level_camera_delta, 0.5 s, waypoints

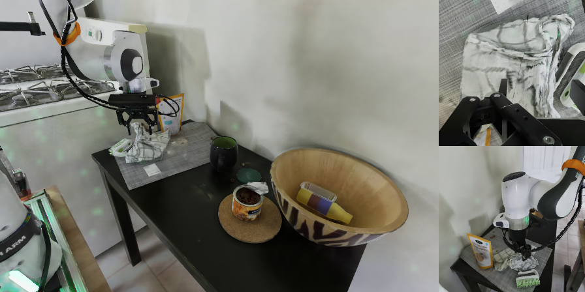R -284 409 732, -2 100 -2, -99 -2 -14, 72. Camera 503, 2 53 85, 100 -4 0

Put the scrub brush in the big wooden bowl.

R497521505503501498501
